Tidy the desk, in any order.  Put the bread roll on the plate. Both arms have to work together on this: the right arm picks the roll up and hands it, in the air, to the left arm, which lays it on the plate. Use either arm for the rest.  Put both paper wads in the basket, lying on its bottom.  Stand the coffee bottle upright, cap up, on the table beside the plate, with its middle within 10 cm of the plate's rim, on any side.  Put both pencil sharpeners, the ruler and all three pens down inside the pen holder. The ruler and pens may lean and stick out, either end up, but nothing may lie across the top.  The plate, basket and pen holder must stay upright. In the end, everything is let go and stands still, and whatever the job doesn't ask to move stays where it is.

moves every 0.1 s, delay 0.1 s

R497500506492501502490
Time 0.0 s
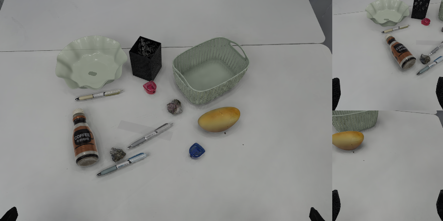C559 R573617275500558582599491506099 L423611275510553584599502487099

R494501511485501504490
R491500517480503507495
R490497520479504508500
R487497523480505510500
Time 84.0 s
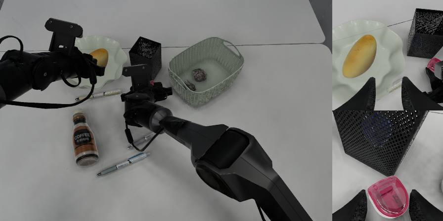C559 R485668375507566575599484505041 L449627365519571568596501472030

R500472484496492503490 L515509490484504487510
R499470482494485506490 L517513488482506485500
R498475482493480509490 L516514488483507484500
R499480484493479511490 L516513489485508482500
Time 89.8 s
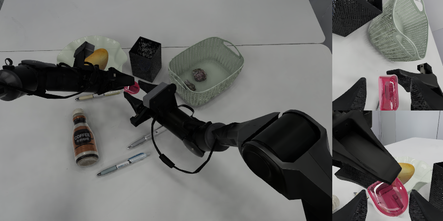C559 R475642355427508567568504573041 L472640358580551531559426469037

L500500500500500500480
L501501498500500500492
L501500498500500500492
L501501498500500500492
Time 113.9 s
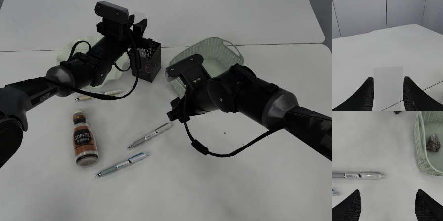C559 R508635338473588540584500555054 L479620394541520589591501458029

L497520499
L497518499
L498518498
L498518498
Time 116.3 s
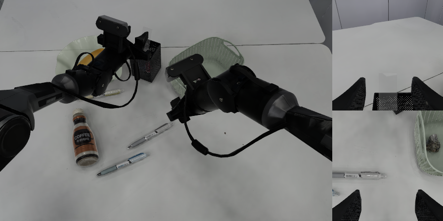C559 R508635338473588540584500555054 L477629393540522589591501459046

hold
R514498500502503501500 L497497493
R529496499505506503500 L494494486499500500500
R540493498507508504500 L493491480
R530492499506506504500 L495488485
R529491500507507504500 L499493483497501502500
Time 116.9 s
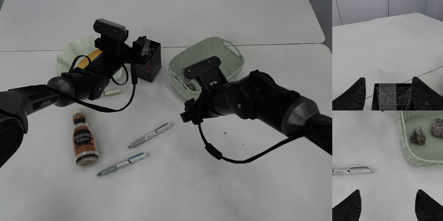C559 R517634338474586545587500549054 L476629389540525588591501459046

R533491499508508504500 L503499479494502505500
R540490498510510505500 L505504475491503508500
R529492499508507504500 L506504480493503506500
R529492500508507504500 L508507481491503506500
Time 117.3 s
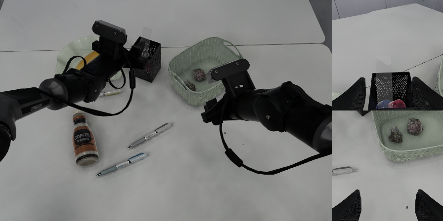C559 R529632337476581554591500541054 L476629384540533586590504457046

R534491500509509504500 L510510480490503507500
R540490499511511504500 L512513477488504509500
R527492499508507503500 L514516473486506511500
R512495500505503502500 L515519470483507512500
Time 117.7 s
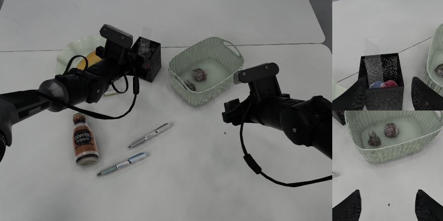C559 R540630337479575563595500531054 L478634378539547579588507453046

R502497500503501501500 L517519468482508513500
R500498499 L518517468483509513500
R500498499 L518516468483510513500
R499498499 L517516468484511514500
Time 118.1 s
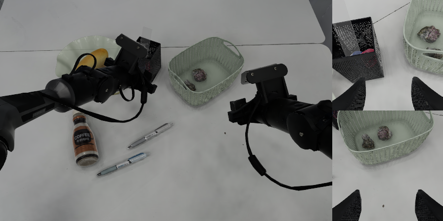C559 R542629337480573565596500529054 L483642368537568564582509443046

R499498499 L517517468483511514500
L517521468482510513500
L516524467481511514500
L516526467481511514500
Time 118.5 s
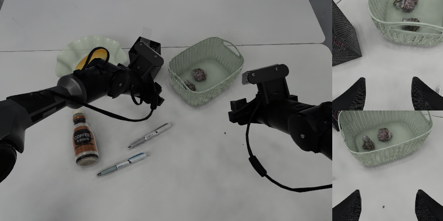C559 R542629337480573566596500529054 L488647358531583546573510432046

L512518476487508509500
L511515478488507508500
L510514479489507507500
L511514479489507507500
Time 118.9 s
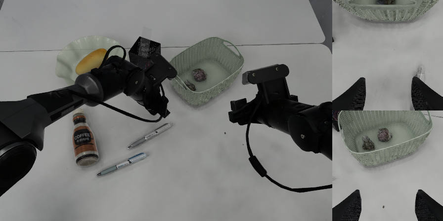C559 R543629337480572566596500529054 L491653351524592530565508424046

L508510483492505505500
L508509486493505504500
L507508487493504504500
L507508487493504504500
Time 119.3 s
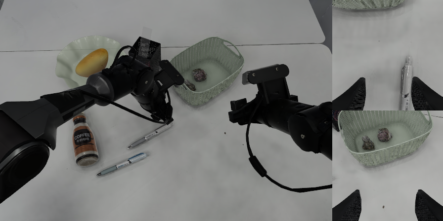C559 R543629337480572566596500529054 L493656347519596521559505420046

L507507487494504503500
L507507488494504503500
L507506489494504503500
L506506488494504503500
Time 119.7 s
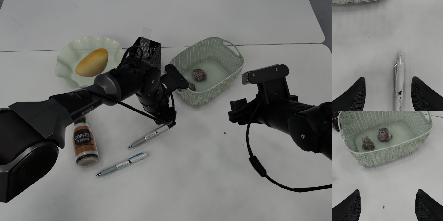C559 R543629337480572566596500529054 L494658344516598515556503417046

L505505489495503502500
L505504492497502501500
L504502494
L504501495
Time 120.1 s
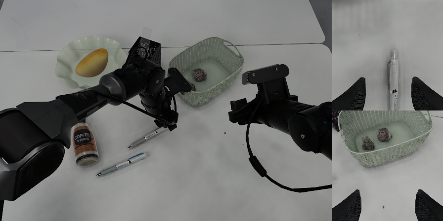C559 R543629337480572566596500529054 L494659342514598510554501416046

L504501496
L504501496
L503501496
L502501497
hold
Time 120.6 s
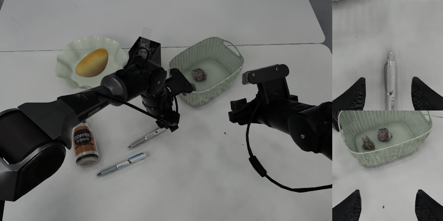C559 R543629337480572566596500529054 L495659342515598510553501415046

hold
hold
hold
L500510500500500500487
L501518500500499500487
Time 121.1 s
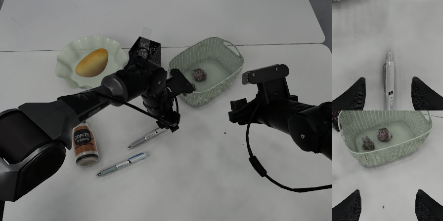C559 R543629337480572566596500529054 L496659341515598510553501415043

L501522500500500501493
L502521501
L502517501
L502513502
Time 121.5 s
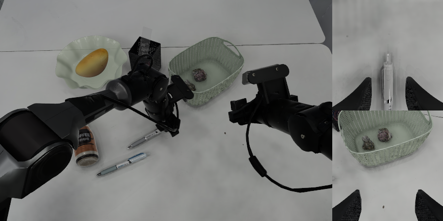C559 R543629337480572566596500529054 L496665341513599508553500415033

L501511502
L501510502
L501510501
L501510501
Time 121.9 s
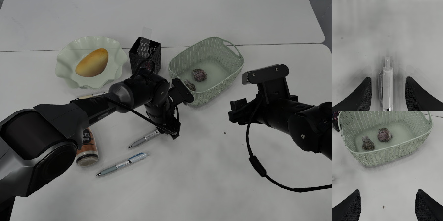C559 R543629337480572566596500529054 L496669341514599509553500415033

L501508501
L500505502
L500503502
L500502501
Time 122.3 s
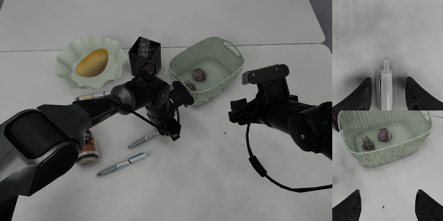C559 R543629337480572566596500529054 L497671341514599509553500415033

L500502502
L500502502
hold
hold
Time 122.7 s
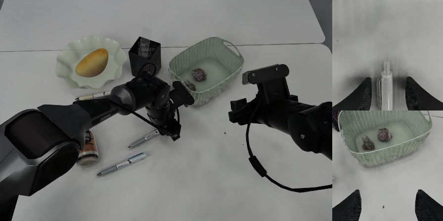C559 R543629337480572566596500529054 L497671341514599509553500415033

hold
L499500500500499500467
L499500500500499500467
L499500500500500500483
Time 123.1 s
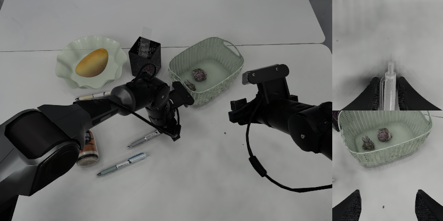C559 R543629337480572566596500529054 L497671341514599509553500415016

L499500500500500500486
L500499500500500500486
L500500500500500500486
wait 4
L498487500
L497474500501499499490
L494461508506496495490
L492451517510493492490
